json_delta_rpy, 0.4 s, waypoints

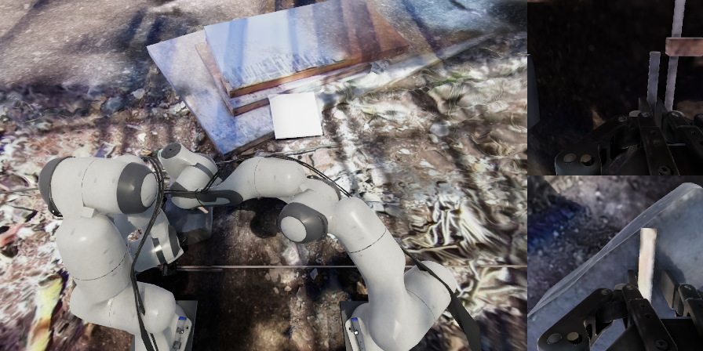R 429 285 137, -1 -4 -100, -81 59 -1, 30. L 202 370 22, -23 0 -97, 97 1 -23, 9. Camera -151 -15 1181, 57 3 -82, 1 -100 -2

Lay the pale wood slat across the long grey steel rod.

{"right": {"position": {"x": 5.1, "y": 4.0, "z": -7.9}, "rotation": {"roll": 0.8, "pitch": -0.1, "yaw": 0.2}}, "left": {"position": {"x": -1.0, "y": 1.8, "z": -1.7}, "rotation": {"roll": 0.2, "pitch": -0.1, "yaw": -0.1}, "grip": 0.00}}
